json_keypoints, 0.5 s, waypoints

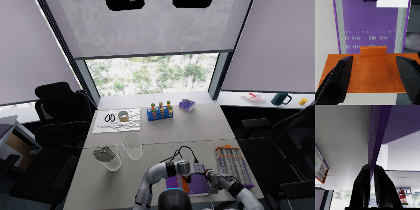R 256 -234 81, 46 2 -89, -3 100 1, 5. L 226 -111 143, -1 -23 -97, -100 -2 1, 56. Camera -48 46 1020, 69 -1 -72, -4 -100 -3
{"right": {"points": [200.7, -236.3, 187.7, 256.5, -246.0, 81.3, 255.8, -221.4, 81.5]}, "left": {"points": [226.6, -83.1, 259.9, 188.0, -111.9, 143.6, 263.9, -110.6, 142.9]}}

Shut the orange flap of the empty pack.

{"right": {"points": [201.8, -237.9, 188.3, 256.7, -247.7, 81.5, 256.4, -227.7, 81.4]}, "left": {"points": [227.3, -88.0, 240.8, 188.5, -117.2, 124.6, 265.4, -115.3, 123.9]}}
